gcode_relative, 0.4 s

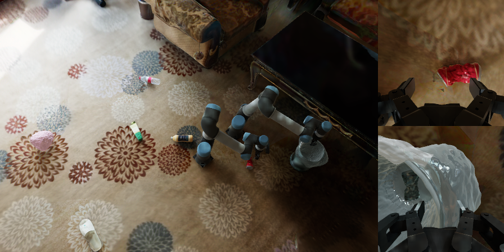R -545 -540 243, 0 0 -100, 53 -85 0, 50. L -303 -133 150, 1 0 -100, -66 75 0, 83. Camera -600 867 2345, 36 -29 -89, -64 -77 0

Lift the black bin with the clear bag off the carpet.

T1 G91 G1 X0.0 Y0.0 Z0.0 A0.0 B0.0 C0.0 S49.8
T2 G91 G1 X-5.6 Y19.9 Z-21.1 A0.1 B0.1 C-23.8 S85.0
